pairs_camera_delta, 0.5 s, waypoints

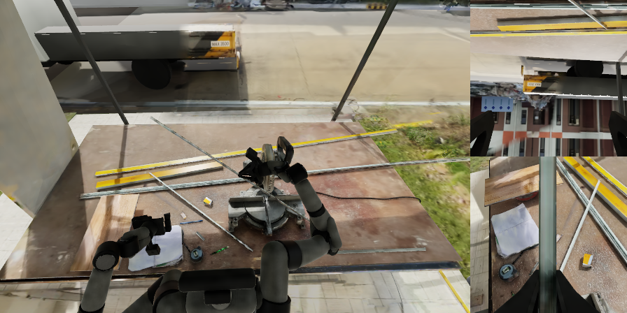R 26 78 882, -87 24 44, 20 -63 75, 12. L -313 243 828, -4 -18 98, -100 9 -3, 89. Camera 1187, -1 -68 -73

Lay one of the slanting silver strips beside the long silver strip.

R: position x=+198 y=+23 z=+16 rotation rx=+11.8 ry=+18.5 rz=+20.9 grip=-12
